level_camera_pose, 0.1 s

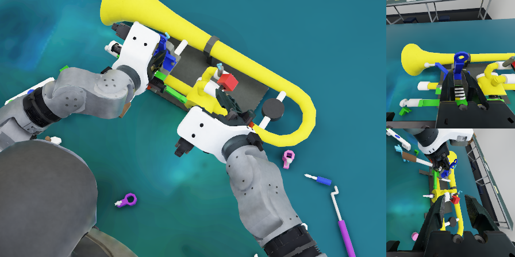R 29 728 322, -31 43 85, 55 -65 53, 35. L -59 786 454, 42 50 76, 86 4 -51, 12. Camera 949, 0 93 36, 100 0 0
R507682331469543585555435553035 L485697364542550576586504449012

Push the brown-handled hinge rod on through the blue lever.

R505687333479536591552426541036 L485697364542550576586504449000
